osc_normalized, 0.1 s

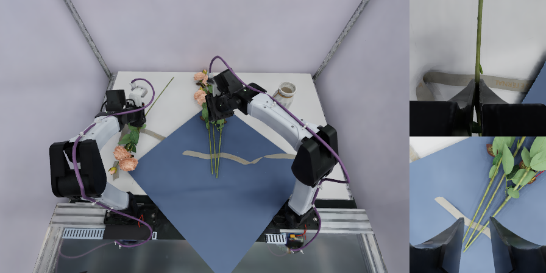R 353 -5 166, 40 43 -81, 47 -86 -22, 34. L 389 305 88, 67 -24 -70, -31 -95 3, 4. Camera -114 15 842, 49 2 -87, 3 -100 -1

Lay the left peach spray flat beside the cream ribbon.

[0.006, -0.013, -0.027, -0.009, 0.038, -0.105, 0.30, 0.014, 0.023, -0.087, 0.004, -0.006, 0.052, 1.00]
